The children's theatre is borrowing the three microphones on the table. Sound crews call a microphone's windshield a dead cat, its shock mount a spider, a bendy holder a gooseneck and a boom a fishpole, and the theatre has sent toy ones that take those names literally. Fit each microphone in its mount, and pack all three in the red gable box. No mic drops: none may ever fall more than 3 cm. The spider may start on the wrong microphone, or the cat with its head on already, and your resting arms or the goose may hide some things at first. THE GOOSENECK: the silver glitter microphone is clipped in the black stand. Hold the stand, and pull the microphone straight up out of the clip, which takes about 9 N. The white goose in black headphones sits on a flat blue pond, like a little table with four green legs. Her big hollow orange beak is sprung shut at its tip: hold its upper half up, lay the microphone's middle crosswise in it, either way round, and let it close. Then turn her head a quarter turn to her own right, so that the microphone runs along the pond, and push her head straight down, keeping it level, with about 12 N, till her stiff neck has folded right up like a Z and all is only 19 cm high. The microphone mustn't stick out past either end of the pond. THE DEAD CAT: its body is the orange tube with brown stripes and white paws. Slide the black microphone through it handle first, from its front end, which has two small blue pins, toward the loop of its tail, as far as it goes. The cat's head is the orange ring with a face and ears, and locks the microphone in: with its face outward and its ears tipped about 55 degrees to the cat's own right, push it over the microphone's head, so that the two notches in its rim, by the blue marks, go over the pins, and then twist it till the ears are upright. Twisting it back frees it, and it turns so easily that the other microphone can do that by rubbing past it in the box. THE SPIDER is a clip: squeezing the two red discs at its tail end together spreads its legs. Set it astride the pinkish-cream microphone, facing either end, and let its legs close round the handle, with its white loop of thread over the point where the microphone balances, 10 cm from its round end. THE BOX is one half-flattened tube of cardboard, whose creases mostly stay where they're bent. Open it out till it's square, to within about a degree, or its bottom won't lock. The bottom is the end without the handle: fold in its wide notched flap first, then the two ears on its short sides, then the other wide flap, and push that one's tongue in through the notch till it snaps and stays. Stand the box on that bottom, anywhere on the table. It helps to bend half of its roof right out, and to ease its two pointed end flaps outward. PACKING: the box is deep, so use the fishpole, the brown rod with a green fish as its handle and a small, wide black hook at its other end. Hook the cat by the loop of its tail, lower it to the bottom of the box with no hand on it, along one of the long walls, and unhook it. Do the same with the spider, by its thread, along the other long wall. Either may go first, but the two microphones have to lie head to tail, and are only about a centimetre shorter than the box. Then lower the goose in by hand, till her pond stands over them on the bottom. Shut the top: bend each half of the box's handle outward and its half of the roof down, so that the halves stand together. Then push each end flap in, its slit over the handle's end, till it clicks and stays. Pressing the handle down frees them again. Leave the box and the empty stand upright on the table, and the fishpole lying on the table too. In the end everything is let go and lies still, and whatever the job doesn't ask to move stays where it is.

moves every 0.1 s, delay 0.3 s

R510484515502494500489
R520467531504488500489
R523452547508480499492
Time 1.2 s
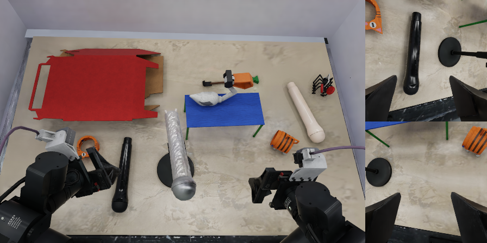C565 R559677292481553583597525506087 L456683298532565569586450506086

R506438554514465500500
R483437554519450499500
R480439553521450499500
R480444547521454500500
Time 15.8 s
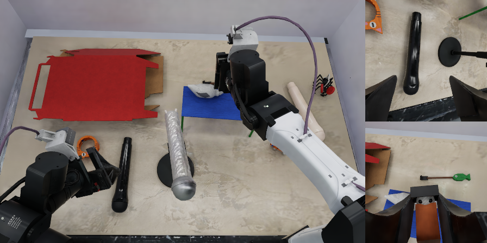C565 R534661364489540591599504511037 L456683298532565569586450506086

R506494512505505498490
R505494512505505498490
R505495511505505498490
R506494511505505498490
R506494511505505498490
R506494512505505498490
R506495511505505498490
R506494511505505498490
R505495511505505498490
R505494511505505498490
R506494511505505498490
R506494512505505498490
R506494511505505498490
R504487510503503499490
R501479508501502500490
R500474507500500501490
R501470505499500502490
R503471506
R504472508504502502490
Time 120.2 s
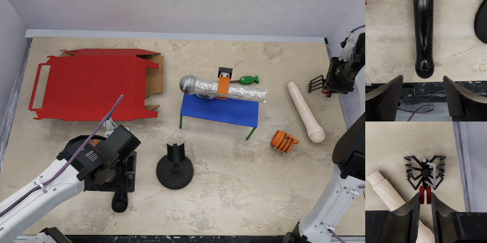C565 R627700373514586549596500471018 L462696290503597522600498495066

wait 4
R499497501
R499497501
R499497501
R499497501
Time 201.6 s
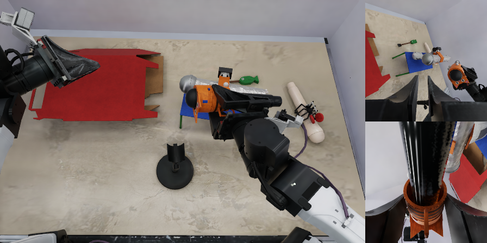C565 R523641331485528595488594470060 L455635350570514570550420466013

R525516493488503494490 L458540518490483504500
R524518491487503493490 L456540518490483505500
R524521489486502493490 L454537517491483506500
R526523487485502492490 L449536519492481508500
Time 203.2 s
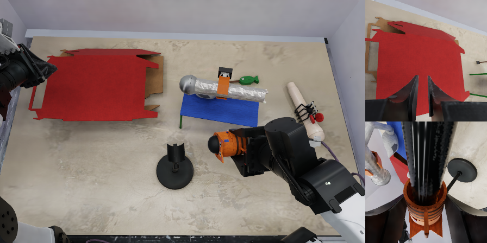C565 R537665311481578560504561421060 L415665368525543587590457496013

R519531480486497489490 L452522511494484507500
R521536476483497488490 L447525513493484509500
R520533481485498488490 L455521509494485506500
R520540475482497487490 L455524507493485506500
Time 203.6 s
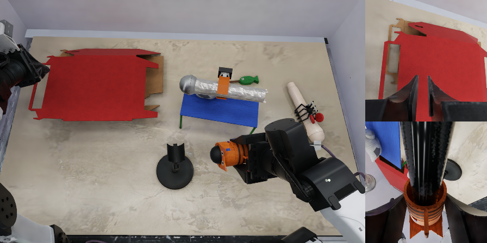C565 R539670307481585550508552415060 L406672372514549586595468503013

R521546469480497486490 L455525506493485507500
R521547467479496486490 L454522509494485507500
R521549462478495486490 L453525507493485506500
R518547459478494486490 L455525505493485506500
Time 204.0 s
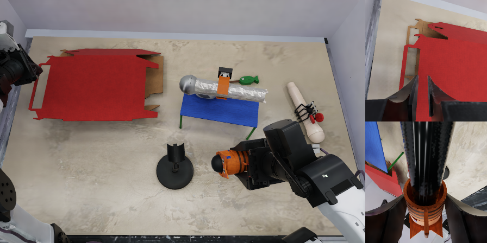C565 R540675302482590539512541410060 L397679376504554584598480508013

R517545458478493487490 L457521504494486505500
R516544457478495487490 L458521504494486505500
R515542456478496488490 L458523503494486505500
R512539459481497488490 L460522505496486504500
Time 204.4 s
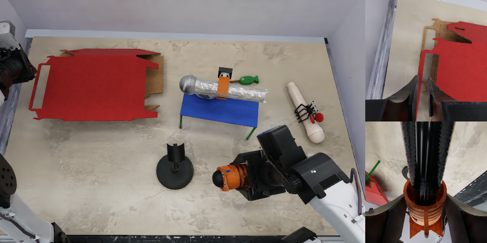C565 R541685294485596522517525405060 L389686380495559581599491513013

R510535463483498489490 L463522506498486504500
R509531470487498490490 L477527502499488501500
R508529476490499491490 L489531500500489498500
R509526481493500491490 L496528498501490496500
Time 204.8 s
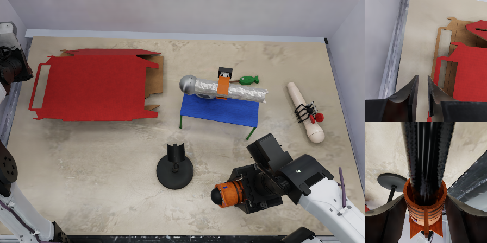C565 R541693285488599506522509403060 L383692383488562577599500515013

R511529485494500492490 L505525496501489495500
R513533487495500492490 L509521496501489494500
R515531489495501491490 L506515497502488494500
R515528491496500491490 L505508497503488493500
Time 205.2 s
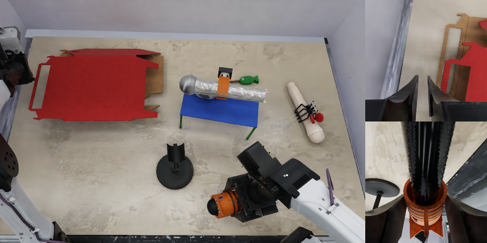C565 R539698279489599499524502403060 L381698384484563576599504517013

R514523493497500492490 L504503497503488493500
R515523493497500492490 L505501496503488493500
R516520491497500491490 L502500496503488493500
R517518491497500491490 L502499495503488493500
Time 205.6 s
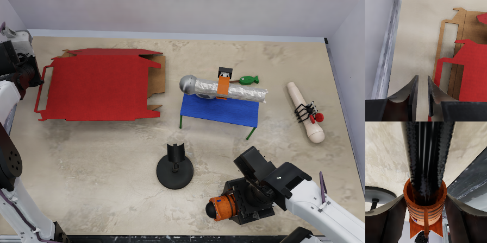C565 R538704278489599498524500403060 L386702384484563576599505516013

R517517490497499491490 L501497495504488493500
R518518490496499491490 L501496495504488493500
R518518489496499491490 L502494495504488494500
R518518489496499491490 L502492496504489494500
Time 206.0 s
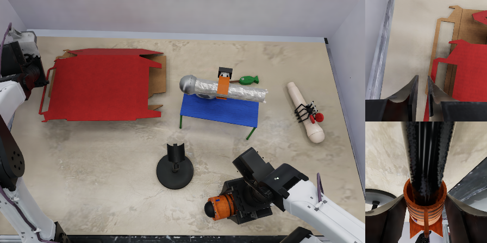C565 R538706279488599498523501403060 L389703384484564575599505516013

R518517489496499491490 L499490496505488494500
R518515489496499490490 L495489495505488494500
R518514489496499490490 L492489495505488494500
R519514489496499490490 L491488495505488494500
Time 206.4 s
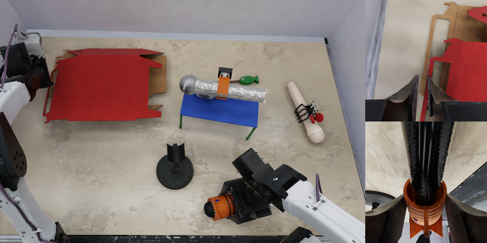C565 R538708279488599499523501403060 L392704384485565575599505516013

R518513489496499490490 L490487496505488494500
R519513489496499490490 L490487496505488494500
R519513489496499490490 L490487496505488494500
R519513488496499490490 L490487496505488494500
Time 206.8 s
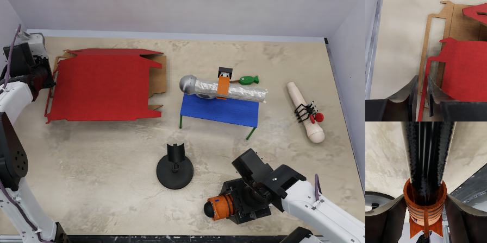C565 R538708279488599499523501403060 L394705384485565575599505515013

R519513489496499490490 L490487496505488494500
R519513489496499490490 L490488496505489495500
R519513489496499490490 L491492496504490495500
R519513489496499490490 L492497498503492496500
R519513489496499490490 L494502499502494496500
R518512489496499491490 L496504499501495496500
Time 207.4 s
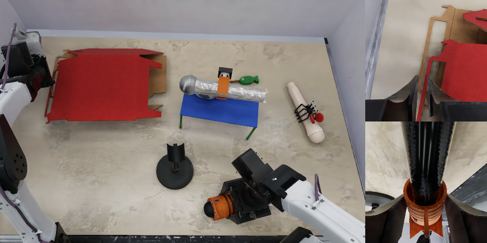C565 R538708279488599499523501403060 L393702383483563576598503520013

R514508492497499493490 L496504499501496497500
R512506493498500494490 L496503499501496497500
R512506493498500494490 L496503499501496497500
R512506493498500494490 L496503499501496497500
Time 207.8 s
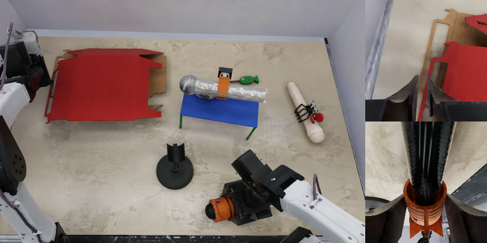C565 R539710278491600497523499403060 L392701383482562576598502522013

R512506493498499494490 L496503499501496497500
R512506493498499494490 L496503499501496497500
R512505493498499494490 L496503499501496497500
R511505493498500494490 L496503499501496497500
R512506493498500494490 L497503499500496497500
R512506493498500494490 L497502499500497498500
R512505493498499494490 L499502500
R511505493498499494490
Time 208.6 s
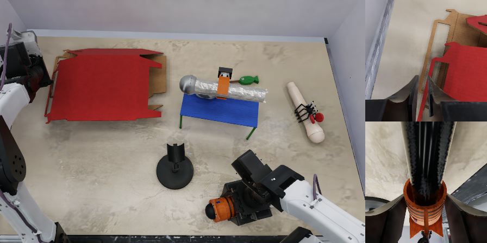C565 R539710278491600497523499403060 L392701383481562576597501524013

R512505493498499494490 L500502500
R512505494498500494490
R512505493498500494490 L491490499499501499500
R511505494498500494490 L483478499
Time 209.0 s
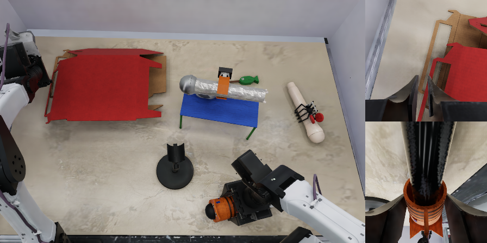C565 R539710278491600497523499403060 L391701383480562576597499525013

R511505494498499494490 L480472499499502499500
R512504495499499494528 L496461501501503496518
R513503496499499494528 L517458501501505493518
R514501497500499494525 L535457500501506490513
R509499499500499496500 L544460494501506485500
R507499500 L551467488501505481500
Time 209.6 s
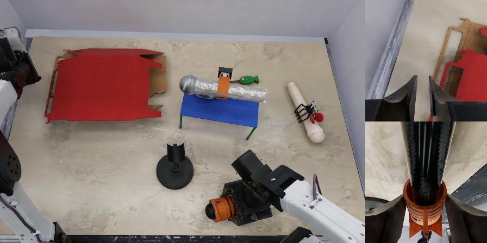C565 R540710278492600497523499403073 L384696382478562575596498529023

R504498501 L549476484500504480500
R503498501 L549479481501503477500
R503498501 L549484477501503474500
R503498502 L539493480499503478500
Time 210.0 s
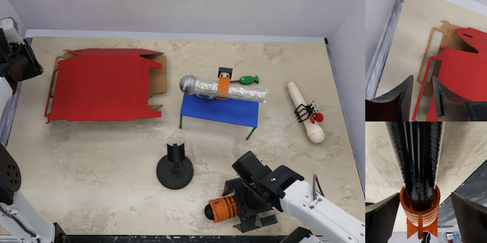C565 R542711277496600496524497403087 L393684381486562577595488527030

R503498502 L535490482502503477500
R502498502 L530485485505502476500
R502498501 L531487479506502472500
R502498502 L529483478508502471500
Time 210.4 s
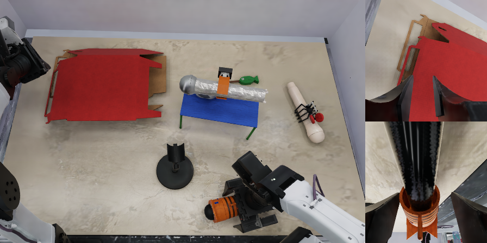C565 R542711277496600496524497403087 L403677376497560580591469527030

R503498502 L529484478509502470500
R503498502 L531486479509504470500
R502498502 L530491478508504469500
R502498501 L528494478508505469500
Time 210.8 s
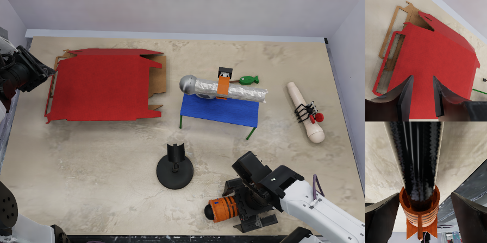C565 R542711277496600496524497403087 L409675368508556582581448527030

R502498501 L525497476509505469500
R502498502 L523498476510505469500
R503498502 L520500475510505470500
R503498502 L517500475511505471500
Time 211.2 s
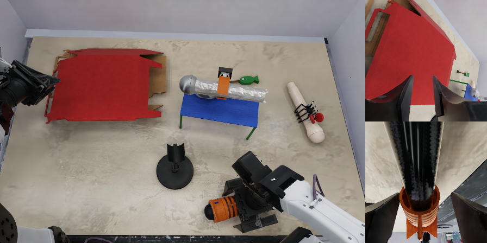C565 R542711277496600496524497403087 L415674360521547586564427525030

R502498502 L513506474511506471500
R502498502 L510512473510506470500
R502498502 L506515472510506471500
R502498502 L504517474510506474500
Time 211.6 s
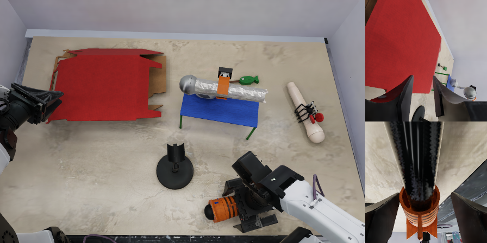C565 R542711277496600496524497403087 L419679351530535589540411522030

R502498502 L503514479509507479500
R502498502 L502509484509507486500
R503498502 L500504489509507491500
R502498502 L499506490508507494500
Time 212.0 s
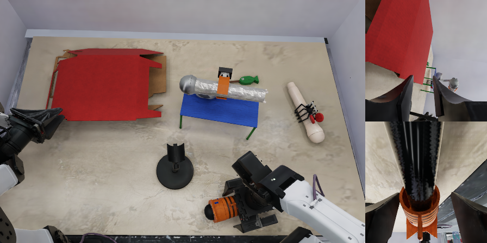C565 R542711277496600496524497403087 L418686342535521591513402517030

R502498502 L500510490505506494500
R502498502 L501512491504506495500
R503498502 L503510491503506496500
R502498502 L502510492502506496500
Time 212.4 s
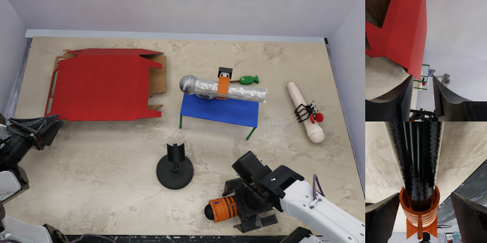C565 R542711277496600496524497403087 L416689339537510592503401510030

R502498502 L502511492501505496500
R502498502 L502513492500505496500
R502498502 L503514493499505496500
R502498502 L505511493499505497500
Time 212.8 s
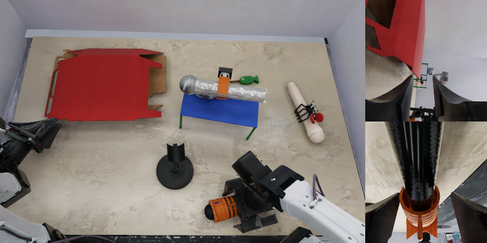C565 R542711277496600496524497403087 L415690338538506592500400506030

R502498502 L506509494499504497500
R503498502 L506509495498504497500
R503498502 L506510496498504497500
R502498501 L505511496497504497500
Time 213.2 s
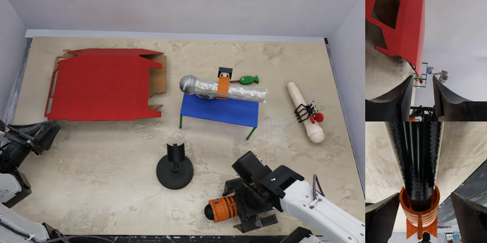C565 R542711277496600496524497403087 L414691337539504592499400505030

R501498502 L505511496497504497500
R501498502 L505511496497504497500
R501498502 L505511496497504497500
R501498502 L505511496497504497500
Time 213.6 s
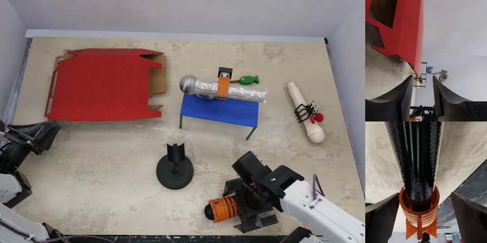C565 R542711276497600496524496403087 L414691337539503592499400503030

R501498502 L505511496496504497500
R501498502 L505511496496504497500
R501498502 L505512496496504497500
R501498502 L505512496496504497500
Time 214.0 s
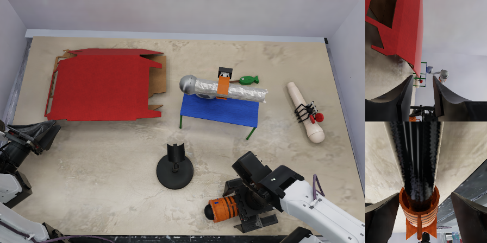C565 R542711276497600496524496403087 L414691337539502592499400503030

R500497502 L505512496496504497500
R499498502 L505512497496504497500
R499498502 L504512497496503497500
R499498502 L504511497496503497500
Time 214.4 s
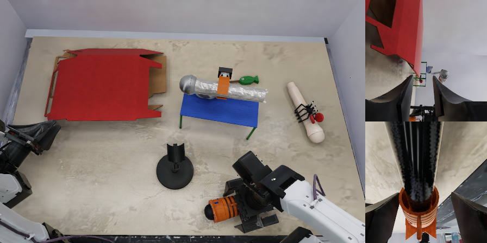C565 R543711276497600496525496403087 L414691337540502592499400503030

R499498502 L503510498497503498500
R499498502 L503510498497503498500
R498498502 L503509498497502498500
R498498502 L503509498497502498500
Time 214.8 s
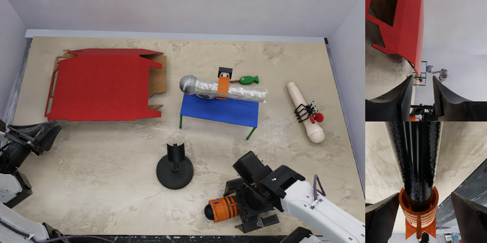C565 R543711276497600496525496403087 L414691337540503591498400504030

R498498502 L503509498497502498500
R498498502 L503509498497502498500
R499498502 L503509498497502498500
R499498502 L503509498497502498500
R498498502 L502509498497502498500
R499498502 L502507498
R499499502 L501503499
R499499502
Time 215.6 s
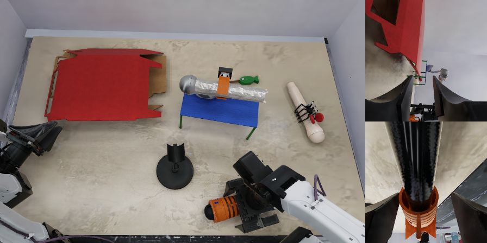C565 R543711276497600496525497403087 L415692336541503591497400505030

R499499502
R499499502
R499499502
R501486506 L492504504501498503500
